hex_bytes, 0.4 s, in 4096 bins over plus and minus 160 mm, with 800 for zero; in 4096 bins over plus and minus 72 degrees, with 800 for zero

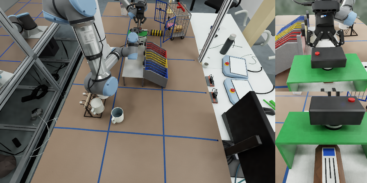R -17 834 1124, 6 71 70, 100 0 -8, 78. L 11 763 1307, -10 55 -83, -99 0 12, 16. Camera 1007, 0 82 57, 100 0 0

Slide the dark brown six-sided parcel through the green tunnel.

7FD7FE7E77FF7FE7FFBEAB6962380F79572A861D19
